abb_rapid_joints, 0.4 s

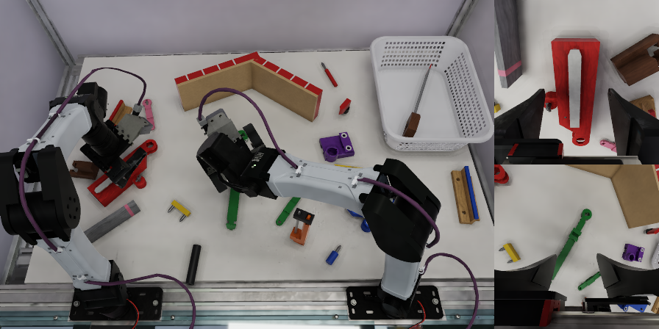R joints 59 104 76 -24 33 15, 297 30 108, 74 17 -65, 42 -87 25, 88. L joints 6 101 72 -56 5 49, 307 348 58, 10 -9 -99, 68 73 1, 87. Camera -177 -14 929, 50 3 -87, 0 -100 -3
T_ROB_R: MoveAbsJ [59.1,104.0,76.0,-23.5,32.9,15.5], vmax, fine, tool0;
T_ROB_R: g_MoveTo 87.9;
T_ROB_L: MoveAbsJ [5.7,100.7,71.5,-55.8,5.2,48.5], vmax, fine, tool0;
T_ROB_L: g_MoveTo 87.4;

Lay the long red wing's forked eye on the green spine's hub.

T_ROB_R: MoveAbsJ [59.1,104.0,76.0,-23.5,32.8,15.5], vmax, fine, tool0;
T_ROB_L: MoveAbsJ [5.7,101.0,71.7,-55.1,7.3,48.9], vmax, fine, tool0;
T_ROB_L: g_MoveTo 88.1;
